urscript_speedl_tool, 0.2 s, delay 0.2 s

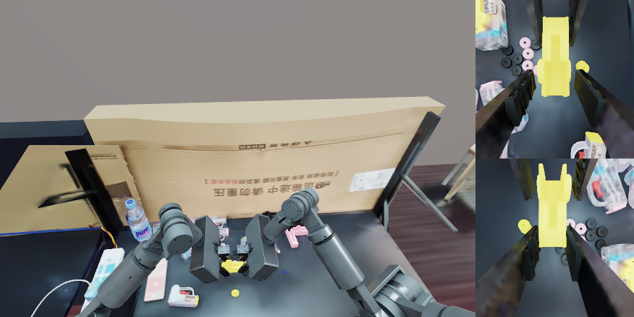R 17 724 375, -42 91 -2, -6 0 100, 23. L -35 722 372, 43 90 2, 6 0 -100, 40. Base. Camera 806, 0 61 80, 100 -1 0

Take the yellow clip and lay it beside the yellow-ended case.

speedl(in_tool([0.000, 0.000, 0.000, 0.00, 0.00, 0.00]), a=5) # right
rq_move(204) # right
speedl(in_tool([0.000, 0.000, 0.000, 0.00, 0.00, 0.00]), a=5) # left
rq_move(175) # left
set_base([0.000, 0.000, 0.00])
